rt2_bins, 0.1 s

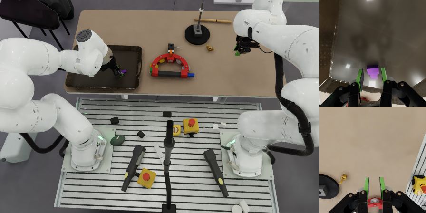R 412 -342 151, -1 9 -100, -99 -11 0, 26. L 349 266 30, 13 -23 -96, 87 50 0, 40. Camera -313 9 1073, 41 2 -91, 4 -100 -1

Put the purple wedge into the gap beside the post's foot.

0 128 128 128 128 128 128 180 128 128 126 128 128 128 138
